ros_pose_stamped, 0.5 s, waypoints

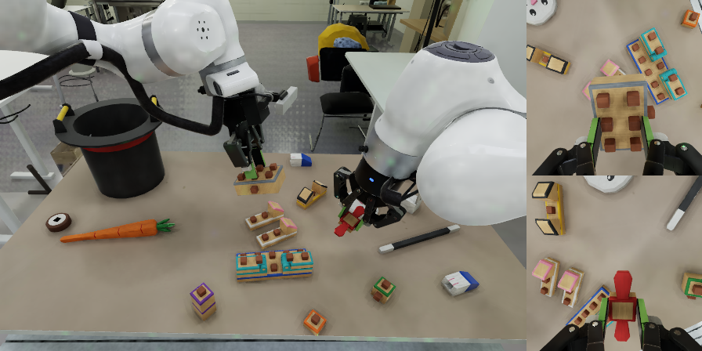R 336 -177 139, 17 11 -98, -68 -70 -20, 31. L 429 16 189, -18 -28 -94, -94 32 9, 46. Camera -64 7 562, 78 -1 -62, -1 -100 1
right_pose: {position: {x: 0.3355, y: -0.1771, z: 0.1393}, orientation: {x: -0.921, y: 0.376, z: -0.060, w: 0.082}}
right_gripper: {position: 0.0308}
left_pose: {position: {x: 0.4295, y: 0.0155, z: 0.1886}, orientation: {x: 0.582, y: -0.795, z: 0.060, w: 0.160}}
left_gripper: {position: 0.0455}

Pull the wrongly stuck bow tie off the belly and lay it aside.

right_pose: {position: {x: 0.3303, y: -0.1905, z: 0.0645}, orientation: {x: -0.920, y: 0.390, z: -0.014, w: 0.017}}
right_gripper: {position: 0.0002}
left_pose: {position: {x: 0.4205, y: 0.0120, z: 0.1597}, orientation: {x: 0.494, y: -0.861, z: 0.058, w: 0.106}}
left_gripper: {position: 0.0053}
